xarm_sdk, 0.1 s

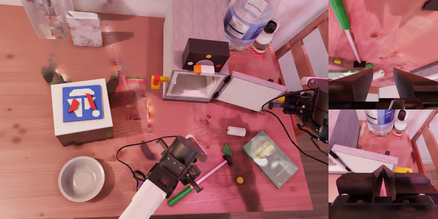R 441 -246 253, 76 -6 -65, -7 -100 1, 0. L 304 14 97, 33 -49 -81, 83 56 0, 33. Camera 147 201 847, 38 -16 -91, -6 -99 15
right.set_servo_cartesian([441.4, -246.2, 253.1, 178.8, -49.5, -3.2])
right.set_gripper_position(0)
left.set_servo_cartesian([304.2, 13.9, 97.3, 179.9, 36.2, 124.1])
left.set_gripper_position(315)

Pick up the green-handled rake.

right.set_servo_cartesian([441.4, -246.2, 253.0, 178.7, -49.5, -3.1])
left.set_servo_cartesian([280.7, -2.4, 76.1, 179.7, 32.5, 123.5])
left.set_gripper_position(310)
